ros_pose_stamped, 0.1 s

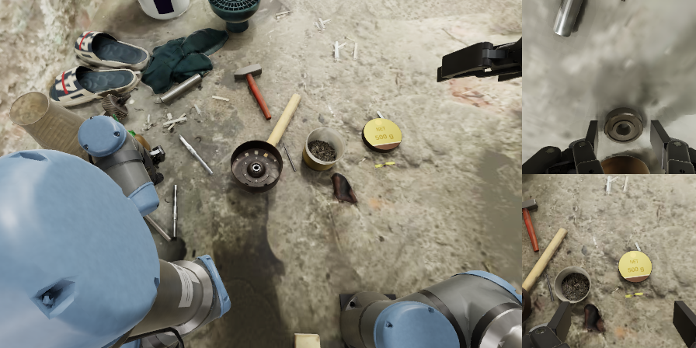R 375 -309 417, 49 3 -87, 3 -100 -2, 87. L 397 329 13, 20 12 -97, -53 85 0, 48. Camera 77 2 745, 39 0 -92, 0 -100 0
right_pose: {position: {x: 0.3753, y: -0.3088, z: 0.4168}, orientation: {x: -0.967, y: -0.013, z: -0.254, w: 0.012}}
right_gripper: {position: 0.0873}
left_pose: {position: {x: 0.3974, y: 0.3288, z: 0.0128}, orientation: {x: -0.276, y: 0.953, z: 0.032, w: 0.116}}
left_gripper: {position: 0.0479}

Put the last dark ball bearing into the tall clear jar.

left_pose: {position: {x: 0.3968, y: 0.3287, z: 0.0128}, orientation: {x: -0.276, y: 0.954, z: 0.032, w: 0.116}}
left_gripper: {position: 0.0064}
